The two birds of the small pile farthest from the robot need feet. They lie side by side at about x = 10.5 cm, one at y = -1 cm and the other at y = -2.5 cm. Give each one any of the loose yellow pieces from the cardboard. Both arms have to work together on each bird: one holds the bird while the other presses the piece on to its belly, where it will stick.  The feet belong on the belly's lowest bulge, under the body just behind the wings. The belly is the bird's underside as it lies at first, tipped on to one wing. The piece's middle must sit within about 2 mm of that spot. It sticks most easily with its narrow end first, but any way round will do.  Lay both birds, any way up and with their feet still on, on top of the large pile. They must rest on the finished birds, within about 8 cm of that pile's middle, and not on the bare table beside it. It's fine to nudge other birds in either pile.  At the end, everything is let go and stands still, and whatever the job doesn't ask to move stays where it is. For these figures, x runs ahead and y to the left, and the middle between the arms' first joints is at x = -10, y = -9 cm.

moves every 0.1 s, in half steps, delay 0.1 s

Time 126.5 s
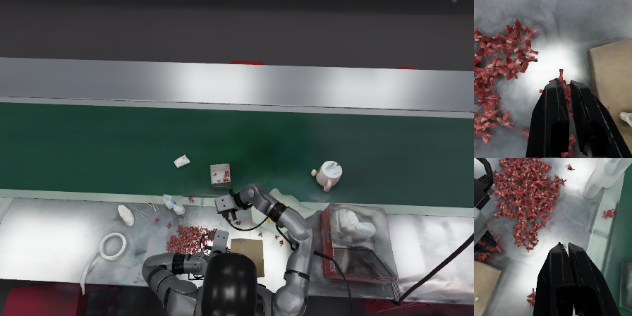C560 R484729320430570486471490595003e546685295 L485755292508583555598502482008e434717274

Le500504494
L502496499
hold
Le500506494
Le500506492
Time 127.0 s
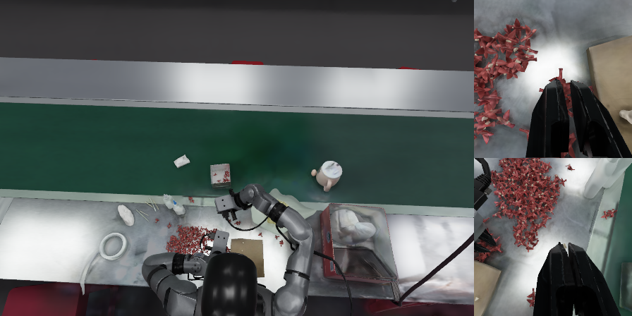C560 R484729320430570486471490595003e546685295 L485755292509583555598502481008e434717274

Le500508492
Le500508492
L501504502
L501508504
L501510504
L501512504
L503512503
